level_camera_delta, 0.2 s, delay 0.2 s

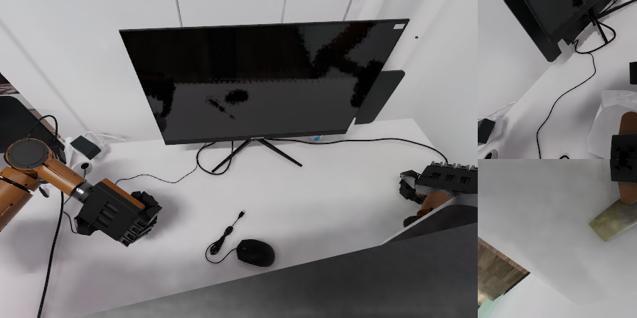R 633 689 324, 20 94 -27, -97 15 -19, 29, tips -94 -78 144, -92 -108 144, -65 -122 144, -37 -90 43, -19 -109 34. L -281 655 274, 11 71 69, 99 -2 -14, 14, tips -94 81 142, -87 102 141, -56 107 136, -37 91 42, -19 109 35. Base. Head -12 55. Camera 705, 0 82 58, 100 0 0

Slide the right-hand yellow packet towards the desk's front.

R496500418500496500499t500500500i500500500m500499500r500500500l500500500 L500500500500500500499t500499501i500500500m500501500r500500500l500500500 B500500500 E501500
